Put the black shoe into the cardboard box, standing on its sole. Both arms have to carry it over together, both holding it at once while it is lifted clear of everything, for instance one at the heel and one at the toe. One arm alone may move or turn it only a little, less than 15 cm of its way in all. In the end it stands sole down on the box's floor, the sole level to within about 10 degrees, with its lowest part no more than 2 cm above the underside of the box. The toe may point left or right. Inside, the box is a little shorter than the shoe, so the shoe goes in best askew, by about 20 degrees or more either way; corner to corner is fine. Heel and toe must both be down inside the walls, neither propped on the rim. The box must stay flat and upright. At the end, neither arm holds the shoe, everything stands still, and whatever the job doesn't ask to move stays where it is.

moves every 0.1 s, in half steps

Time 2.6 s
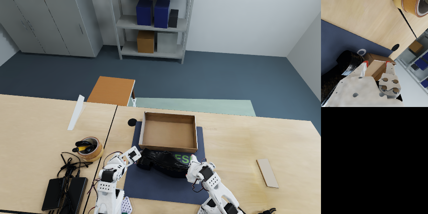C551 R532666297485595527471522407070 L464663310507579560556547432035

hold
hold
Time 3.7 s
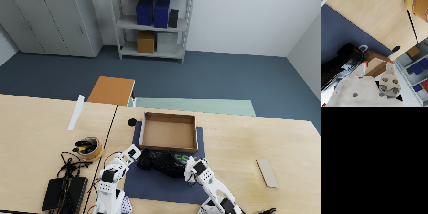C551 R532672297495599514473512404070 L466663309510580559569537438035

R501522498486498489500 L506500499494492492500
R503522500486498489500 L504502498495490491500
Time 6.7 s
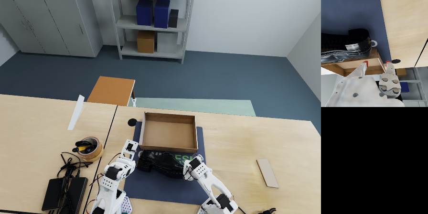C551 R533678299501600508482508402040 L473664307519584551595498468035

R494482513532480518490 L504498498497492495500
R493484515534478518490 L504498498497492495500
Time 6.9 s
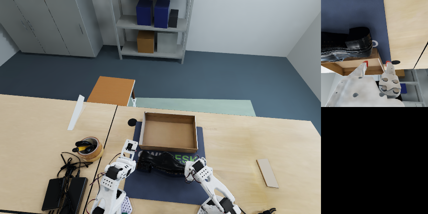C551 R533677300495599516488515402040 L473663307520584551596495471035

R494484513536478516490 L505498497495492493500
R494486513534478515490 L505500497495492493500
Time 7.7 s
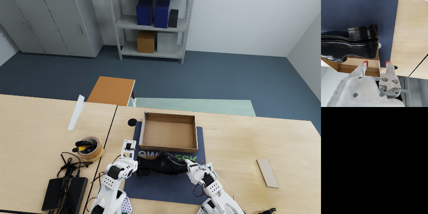C551 R532676305474583550514554417039 L475664306522585548597483485035

R495494509536480504490 L505498497494490492500
R497498510536482504490 L507498495495490493500
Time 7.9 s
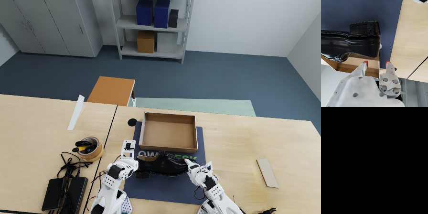C551 R532676306470576558519564426039 L476663306523585547597480489035

R498500512537484502490 L507500495495490493500
R499502514537488502490 L504500495494490492500
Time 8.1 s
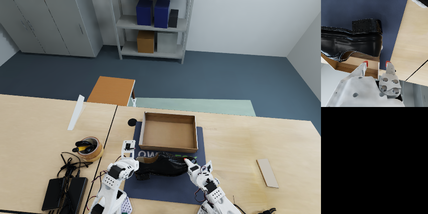C551 R532677307466568565523573436039 L477664305523586546597477494035

R500504516536490501490 L504498495495488493500
R500502510523494501490 L504498498497494495500
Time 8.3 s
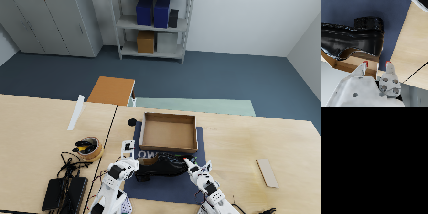C551 R532677309464561571525579444039 L477664305524586545597474498035

R499502507519496502490 L503500497497496497500
R500504510523496503490 L504500495495494496500
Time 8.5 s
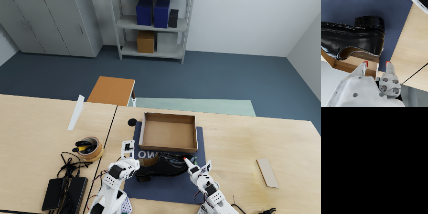C551 R532678309463556574525583450039 L478664305524586545596473500035

R500502513526496503490 L505498497497492495500
R500504510526496503490 L504498498497492495500
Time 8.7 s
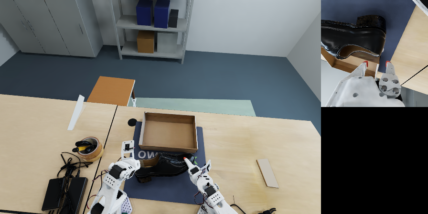C551 R532679310462551577525586455039 L478664305525586544596471502035

R500502510526498503490 L503498497497492495500
R501500506516498503490
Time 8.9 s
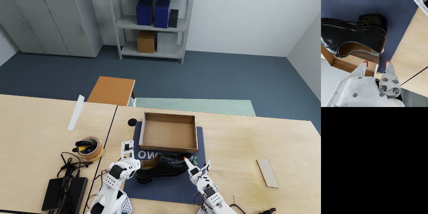C551 R532679311461543581524590464039 L478664304525586544595469506035

hold
R499496502
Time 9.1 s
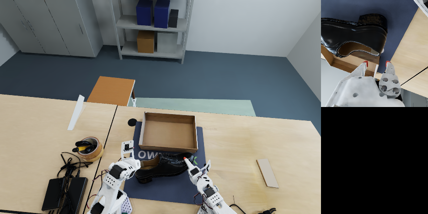C551 R532679311460542581524590465039 L478664304525586544595469506035

R499496502
R499496502
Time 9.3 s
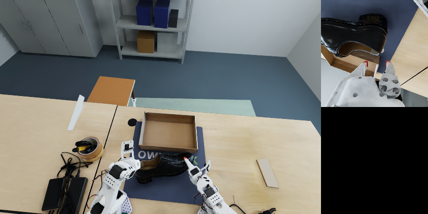C551 R532680311460542582524590465039 L478663304525586544595469506035

R499494502
R499494502
R499496502
R499496502
R499494502
R499494502
R499494502
R499494502
R499494502 L499516502500504503500
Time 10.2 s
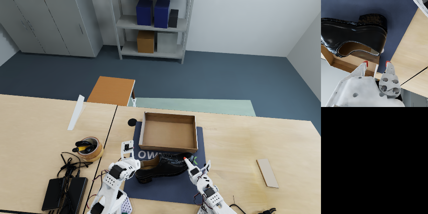C551 R532680311460542582524591465039 L478664304525587544595470506035

R499494502 L496532502502506504500
R499494502 L499540504503506503500
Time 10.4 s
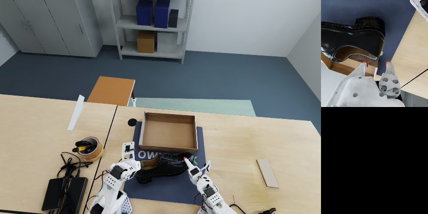C551 R532680311460542582524591465039 L478667304524587543596471504035

R499494502 L502534504504506501500
R499494502 L502528504503506503500
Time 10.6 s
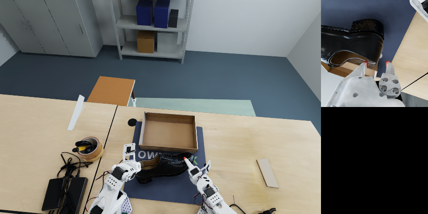C551 R532680311460542582524591465039 L478671304524587542596472503035

R499496502 L502520504
R499494502 L503518505
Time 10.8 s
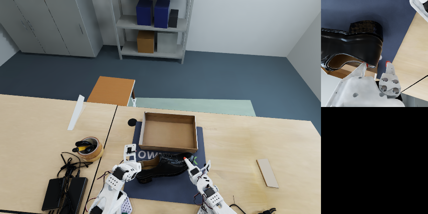C551 R532680311460542582524591465039 L479673305524588542596473502035

R499494502 L503514505
R499494502 L502512504
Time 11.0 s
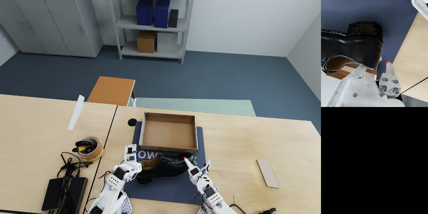C551 R532680311460542582524591465039 L479675305524588542596473502035

R499494502 L502508504
R499494502 L497506503
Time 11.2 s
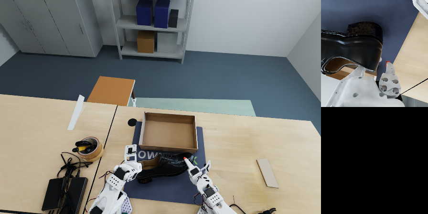C551 R532680311460542582524591465039 L479675305524587542596473502035

R499494502 L493508502504496498500
R499494502 L493508502
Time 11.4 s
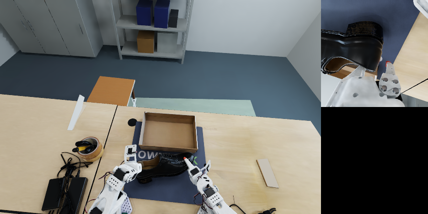C551 R532680311460542582524591465039 L479675305525586544596472501035

R499494502 L494506501
R499496502 L494506501
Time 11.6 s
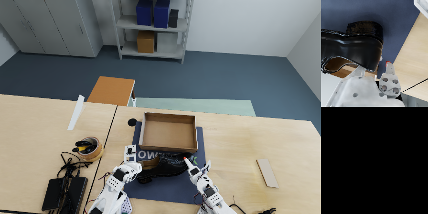C551 R532680311460542582524591465039 L479675306525586545596471501035

R499496502 L497506500
R499494502 L497504500
R499494502 L497504500
R499494502 L496506499
R499494502 L496504502
R499494502 L496504502
R499494502 L496506499
R499494502 L497504500
R499494502 L496504502
R499496502 L497506500
R499496502 L497504500
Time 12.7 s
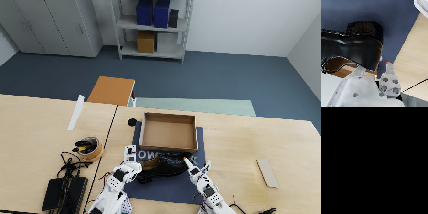C551 R532680311460542582524591465039 L479675306525586545596471501035

R499494502 L496506499499498502465
R500494500 L497504500499500502465
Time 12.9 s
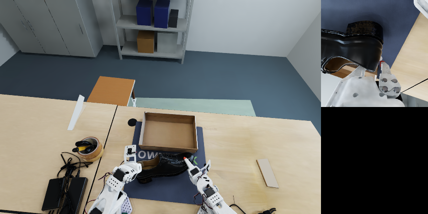C551 R532679311460542582524591465039 L479675306525586545596471502023

R500496500 L497504500499500502476
L497504500500500500478
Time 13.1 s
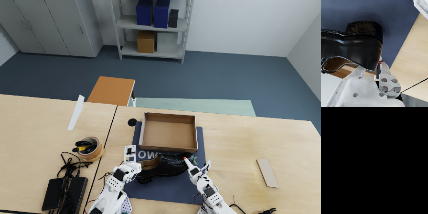C551 R532679312460542582524591466039 L479675306525586545596471502022

L497504500500500500478
L497504500499500502478
L497504500
L497504500
R499490502 L497496500503500500490
R497482500504498498490 L497488500
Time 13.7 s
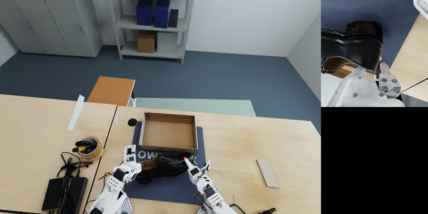C551 R532679311460542582525591466039 L478676305524586544596472503021

R496464502510496498490 L497474500508498496490
R495452503513496497490 L496464499512498495480
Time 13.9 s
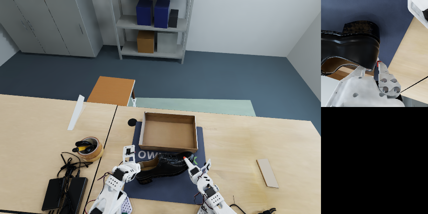C551 R532677311460542581529590467039 L477675304522588542596474506016

R495444506514498499490 L499454504519498490482
R494436511517498498490 L502448507523498488486
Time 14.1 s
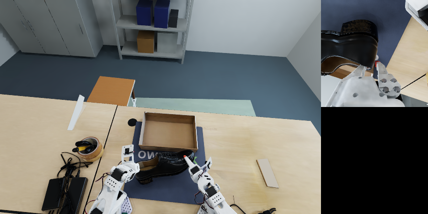C551 R532673312461541582531590470039 L476672304522587544596472506014

R496434517516500500490 L504440514520498491486
R498438524512504502490 L506436521516500493486
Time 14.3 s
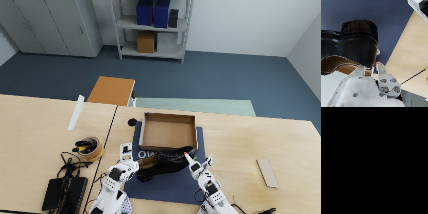C551 R532668313461539584532591473039 L476669305523585547595471507014

R500448526509506502490 L508444525515500494490
R498458524507504501490 L508454525514500496490
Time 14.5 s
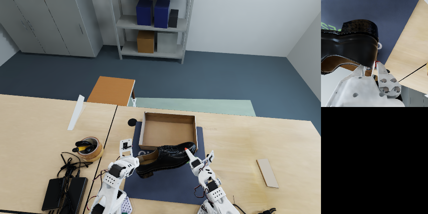C551 R532664316464537586532591475039 L477664307523584549595470507014

R497474516506502502490 L506468515511502496490
R496486505 L505478507511502496490
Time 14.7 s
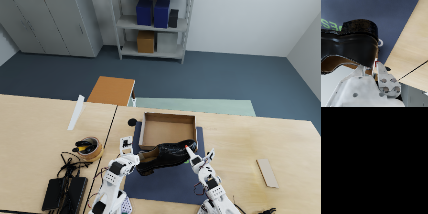C551 R533662318465536587532591475039 L477662309522584549595470508014

R496490502 L503486503510502498490
R496492502 L503486503510504498490
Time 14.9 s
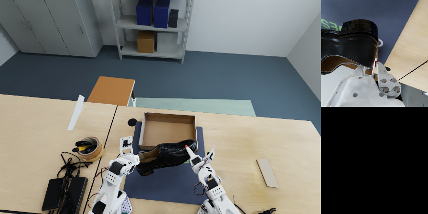C551 R533662318465536587532591475039 L477662309522584549595470508014

R496490502 L503486503511502496490
R494490501 L503486503511502496490
R494490501 L503486503510504498490
R496492502 L503486503510504498490
R496492502 L503486503509502495490
R496490502 L503486503509502495490
R496492502 L503486503511502496490
R496490502 L505484504511502496490
R496490502 L505486504511504496490
R497484513505502504490 L506478515510502498490
R498478527507504504490 L507468526511502499490
